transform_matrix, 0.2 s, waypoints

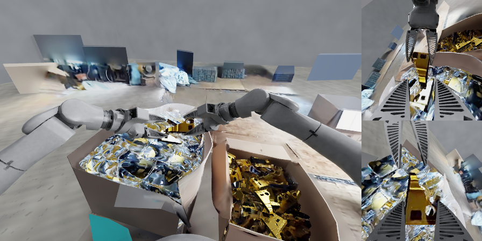R 629 -6 700, 48 67 -57, 77 0 64, 77. L 580 99 719, 57 -66 -49, -75 -16 -64, 62. Base. Camera 36 27 1073, 86 -1 -50, 0 -100 1
right matrix: -0.430 0.765 0.479 0.629 0.745 0.001 0.667 -0.006 0.510 0.644 -0.571 0.700; gripper: 0.077
left matrix: -0.346 -0.748 0.566 0.580 -0.735 -0.159 -0.659 0.099 0.583 -0.644 -0.495 0.719; gripper: 0.062
base: 0.000 0.000 0.000

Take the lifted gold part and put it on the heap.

right matrix: -0.431 0.765 0.479 0.630 0.745 0.002 0.668 -0.005 0.510 0.644 -0.570 0.702; gripper: 0.038
left matrix: -0.336 -0.748 0.572 0.580 -0.739 -0.167 -0.652 0.099 0.583 -0.642 -0.497 0.719
